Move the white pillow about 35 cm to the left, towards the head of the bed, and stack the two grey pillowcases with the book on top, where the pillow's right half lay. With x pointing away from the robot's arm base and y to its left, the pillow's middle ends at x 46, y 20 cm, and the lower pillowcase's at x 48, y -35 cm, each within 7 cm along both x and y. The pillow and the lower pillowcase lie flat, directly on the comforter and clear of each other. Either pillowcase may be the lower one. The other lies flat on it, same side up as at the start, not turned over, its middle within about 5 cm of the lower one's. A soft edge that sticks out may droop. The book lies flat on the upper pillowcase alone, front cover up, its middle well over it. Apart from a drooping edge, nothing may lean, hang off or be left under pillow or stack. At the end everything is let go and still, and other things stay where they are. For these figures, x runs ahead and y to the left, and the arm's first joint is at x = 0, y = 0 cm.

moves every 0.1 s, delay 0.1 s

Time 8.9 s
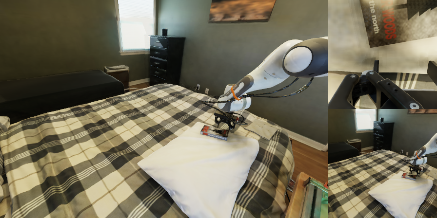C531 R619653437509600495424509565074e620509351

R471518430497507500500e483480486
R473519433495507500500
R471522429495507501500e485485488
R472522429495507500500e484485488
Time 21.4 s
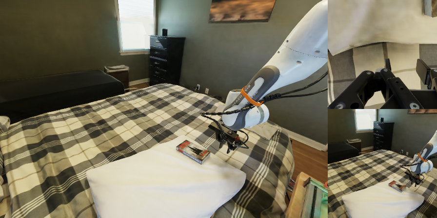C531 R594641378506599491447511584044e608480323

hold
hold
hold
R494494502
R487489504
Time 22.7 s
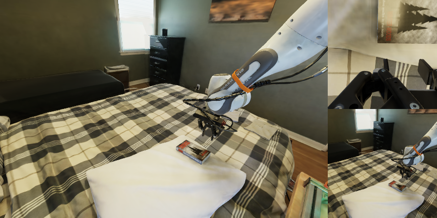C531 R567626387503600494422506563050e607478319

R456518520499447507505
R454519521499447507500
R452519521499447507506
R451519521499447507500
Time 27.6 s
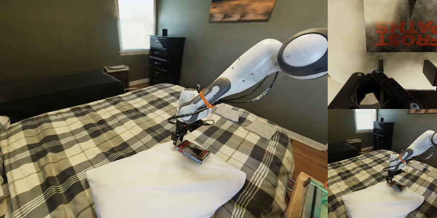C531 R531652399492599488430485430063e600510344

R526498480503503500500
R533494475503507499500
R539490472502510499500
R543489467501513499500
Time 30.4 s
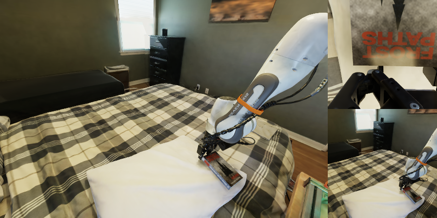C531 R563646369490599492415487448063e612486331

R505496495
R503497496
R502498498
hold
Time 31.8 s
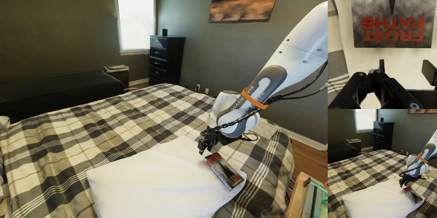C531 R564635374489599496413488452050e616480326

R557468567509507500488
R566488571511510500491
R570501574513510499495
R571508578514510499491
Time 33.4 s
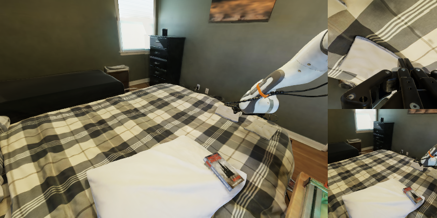C531 R646626463503584554400501504001e639499347

R537519555509506500500
R521517536505503500500
R511514524503501501500
R506512515
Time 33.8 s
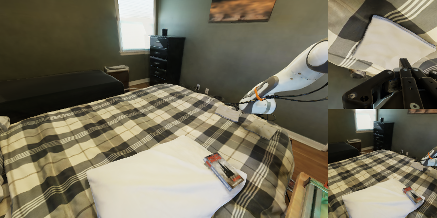C531 R654628474506580560400501510000e642508352

R505511510
R505511507
R504512506
R504512505
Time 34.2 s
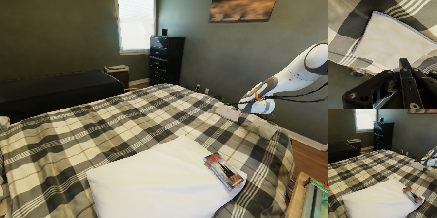C531 R655628475506580560400500510000e642510353

R504512505
R504512505
R504512505
R504512505
R504511505
R503508504
R502504503
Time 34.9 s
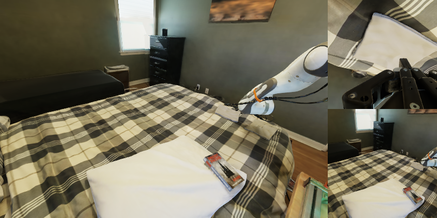C531 R655630476506580560401499511000e643512354

hold
hold
hold
hold
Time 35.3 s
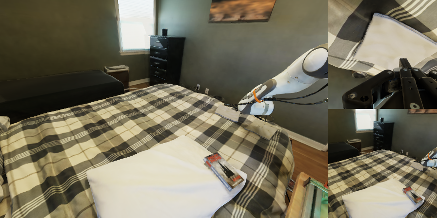C531 R656631476506579560401499511000e644513354

hold
hold
hold
hold
hold
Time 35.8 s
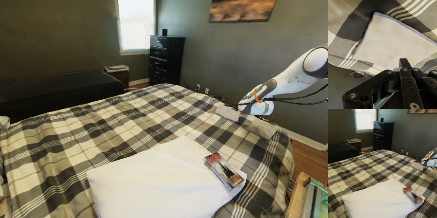C531 R656631476506579560400500510000e644513354

hold
hold
R501509511
R502520523
R502532533
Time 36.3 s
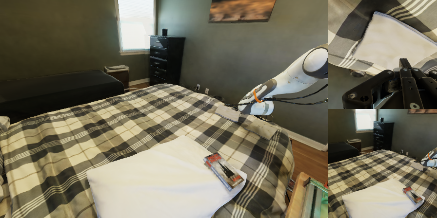C531 R656631478506579561400500509000e644516355

R503534532
R503539536
R503541539
R503542544
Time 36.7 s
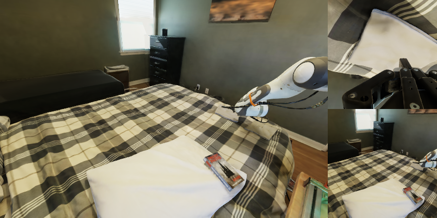C531 R657641486506580560400500509000e645528358

R502536539
R502536534
R503537528
R503536517
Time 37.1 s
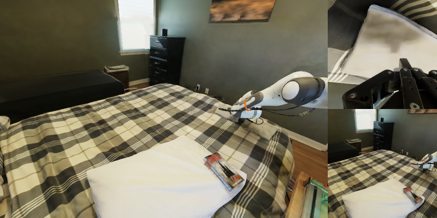C531 R657650493506580560400500510000e645542360

R502535507
R502535496500501499500
R501540487
R502545480
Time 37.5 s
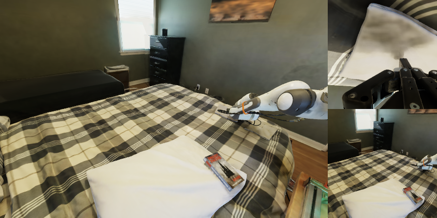C531 R659653497506577563400499510000e645553359

R504548474496501500500
R509547469495502500500
R515545463493503500500
R521544458490504500500
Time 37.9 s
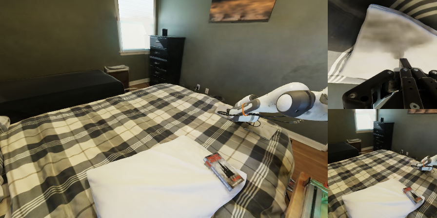C531 R659653498506574567400499510000e646553359

R527543452488505500500
R532543448487506501500
R529542450486505501500
R530541447486506501500
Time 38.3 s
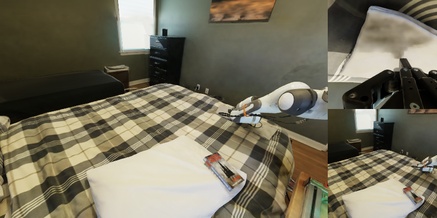C531 R662653496507574567401499511000e647552359

R531541445485506501500
R527541448486505500500
R529541446486506501500
R532541445486506501500
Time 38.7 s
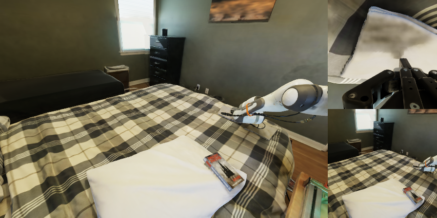C531 R666653493508575566401499513000e649548359

R529540448486506501500
R531540446486506501500
R530540444485506501500
R529540443485506501500
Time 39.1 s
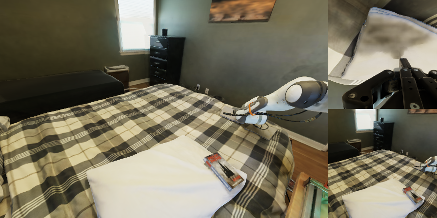C531 R670652489509576564401499516000e651544359

R525540446486505501500
R514540447485504501500
R504540447485502501500
R489540444484500501500
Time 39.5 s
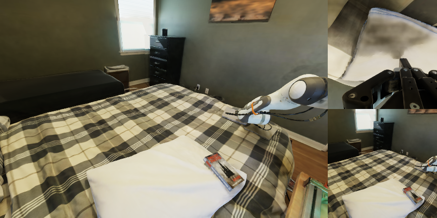C531 R673652485510577562401499517000e652540359

R476539442483499501500
R465538439482497501500
R468536444483498501500
R463537444483497501500
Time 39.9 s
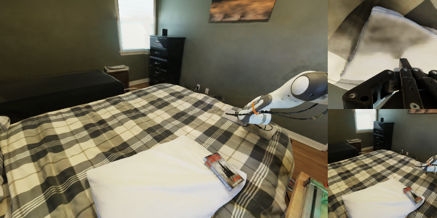C531 R670652481508580560401500514000e651536358

R457538440482497502500
R461538444483498502500
R466538448484499502500
R461538443483498502500
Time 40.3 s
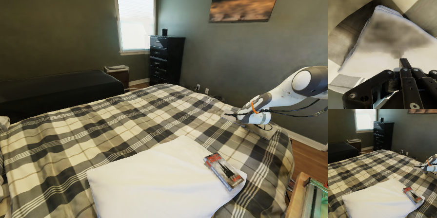C531 R664652477507582557401501511000e649531358

R466538447484499502500
R468539448485499502500
R461539442483498502500
R465539445484499502500
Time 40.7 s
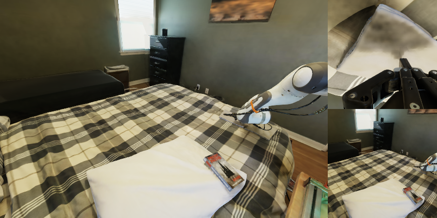C531 R660652474506584555400501509000e647527358

R468539447484499502500
R460538441482498502500
R464538444483499502500
R468537446484500502500
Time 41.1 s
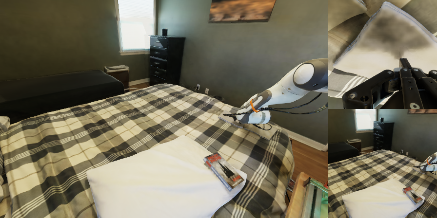C531 R656651471505585553400502507000e645525358

R472537449484500502500
R466537442483499502500
R469537445483500502500
R461536437481499502500
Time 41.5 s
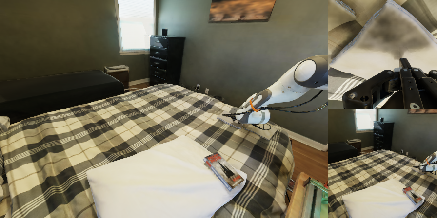C531 R651651468503586551400502504000e644521357

R466535441482500502500
R471535444483500502500
R477534448485501502500
R474534441484500502500
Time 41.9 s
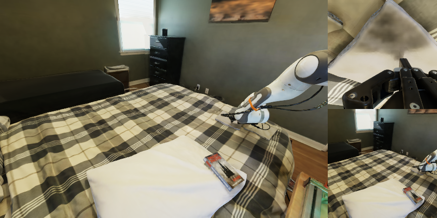C531 R647651464502588548400501502000e642518356

R468533432482499502500
R472532435483500501500
R475532439483501501500
R477531432484501501500
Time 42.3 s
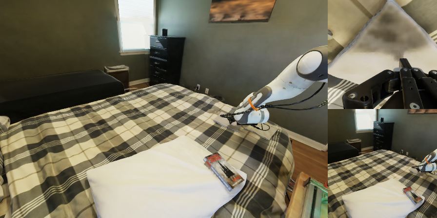C531 R641651459500590544400501498000e640515355

R478532424483501500500
R483531429484501500500
R488530436486502500500
R488529432486502500500
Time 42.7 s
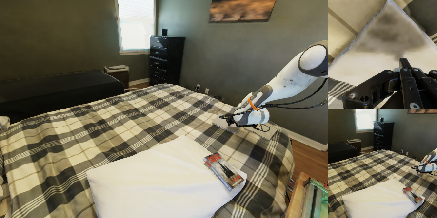C531 R636651452499592540400501496000e638511354

R491528438487502500500
R489527429486502500500
R488526421486501500500
R490526428486502500500
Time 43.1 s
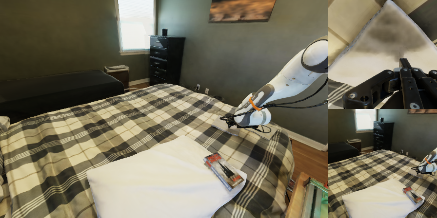C531 R633651444498593537400500494000e637507352

R489524422486502499500
R493523433487503499500
R495522440488503499500
R494521435488502499500
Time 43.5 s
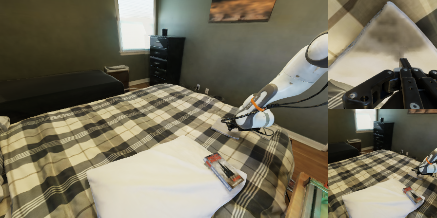C531 R630651435497594533400500492000e635503350

R493520428487502499500
R490520419487501499500
R493521427487502499500
R496521437489502498500
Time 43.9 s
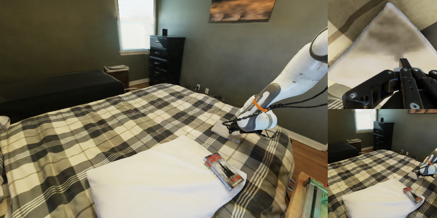C531 R627651427496595530401499490000e634500348

R499509441488503498500e489484489
R498494441488502498500
R501470458488503498500
R505450480491504498500
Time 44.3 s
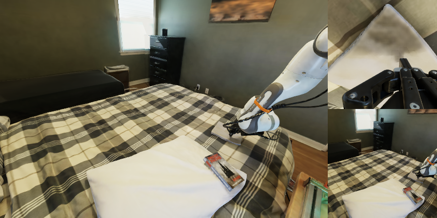C531 R625650418497597525401499488000e633496345

R506452493494504499500
R505464495496504499500
R504483489497504500500
R504499485497504500500
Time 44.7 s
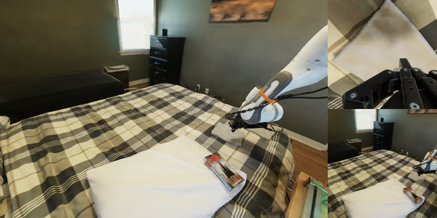C531 R625639420498597522401501488000e633489339

R500500500500500500500
R500500500
hold
hold
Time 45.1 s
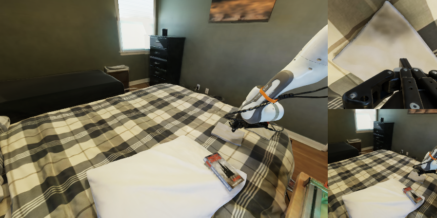C531 R625639419498598522401501488000e633488339

R503500500
R503500500
R503500500
R503500500
R503500500
R503500500
R502500499
R502501499
hold
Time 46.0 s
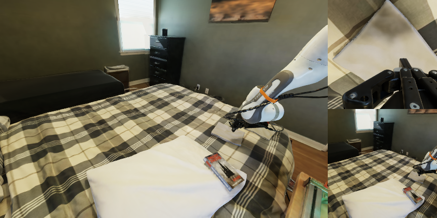C531 R625639420498597522401501488000e634488339

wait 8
R505495500499500500500
R512491501499499499500
R530488502497493496514
R547486503496486493509
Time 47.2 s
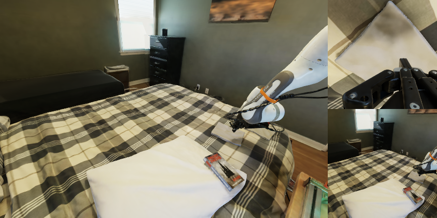C531 R628639420498597523401501488002e636488339

R569483504493480489516
R584482506492476487506
R593481507491474485517
R595482507491472485509
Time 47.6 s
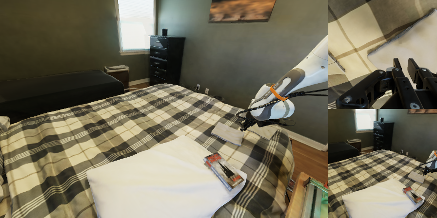C531 R646637421504598519405509471019e642487338

R589486508491473485516
R583491509491473486508
R565505512493481490507
R550519516494488494500
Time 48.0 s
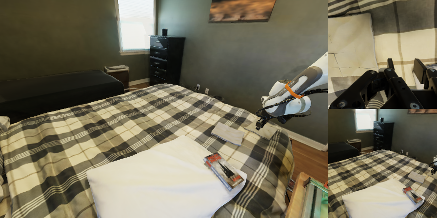C531 R673633423513598515416519449036e650487337

R532525516496493496500
R520525515496495498500
R512517512497496498500
R508509510498497498500
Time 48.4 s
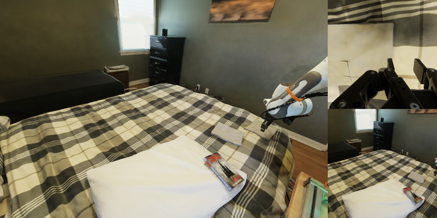C531 R682640426516598513420520443036e654493340

R506502507498497499500
R506499505498497499500
R505498504498498499500
R505498503498498499500
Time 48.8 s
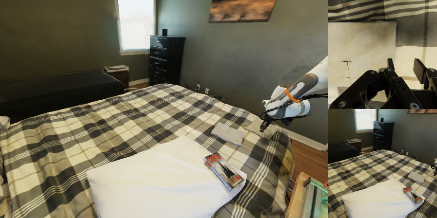C531 R683640427516598513421521443036e655495342

R505498503498498499500
R505499503498498499500
R505499502498498499500
R505499502498498499500
R505499502498498499500
R505499502498498499500
R505499502498498499500
R504499502498498499500
R502499502
hold
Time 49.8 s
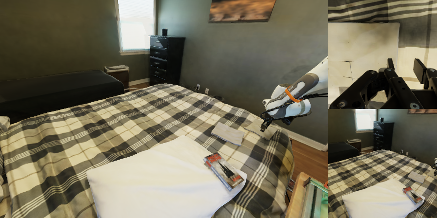C531 R684640427517598513422521441036e655495342

hold
hold
hold
hold
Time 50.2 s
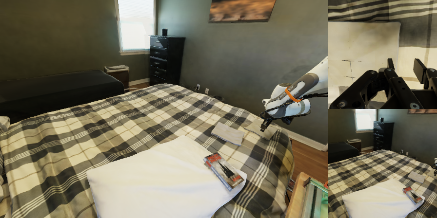C531 R684640427517598512422521441036e655495342

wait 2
R501504501
R501508501
R503519504
R505528507
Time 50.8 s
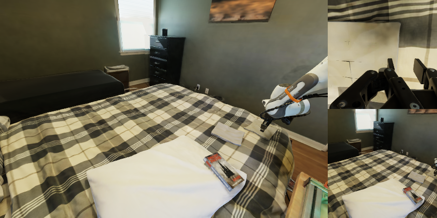C531 R684641427516598512422520441036e656496342

R506533508
R506534509
R505530508
R504525508
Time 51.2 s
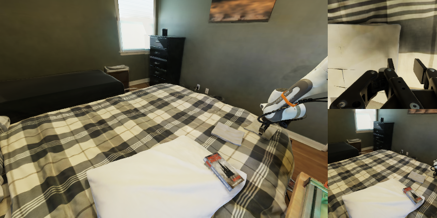C531 R684649428516598509422518440036e657502346

R504520507503501499500
R503518507503501499500
R503513507503501499500
R502510506503501499500
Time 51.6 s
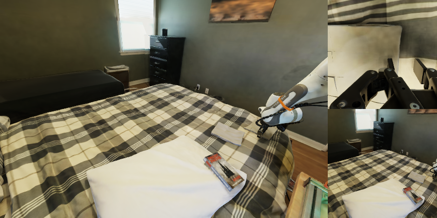C531 R685655428515598509422518440036e658507348

R502510504503501499464
R501509503503501499464
R501510502502501499467
R497511499502501499477
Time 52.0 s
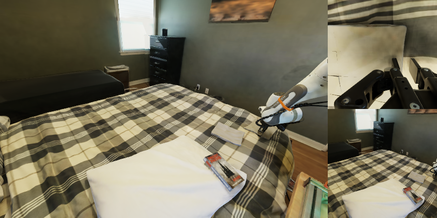C531 R686655430516598511422519441018e658507349

R495512497501501500487
R494512496501501500491
R495512496501501500491
R495512496501501500491
R495512496
R495512496
R495512496
R495512496
R495511496
R495509496
R495505496
R495500496
R495493496
R495486496
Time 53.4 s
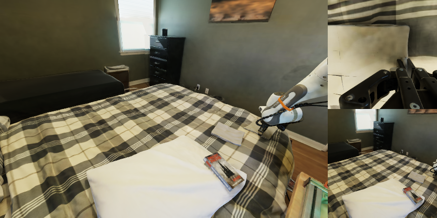C531 R687655431516598511422520441009e658507348

R497466498
R499446499
R498430499
R495422497
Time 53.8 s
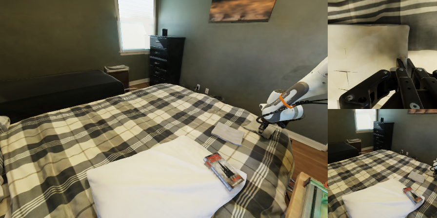C531 R687646434517598512422521441009e658502346

R485425496
R475432496
R461441498
R452448501
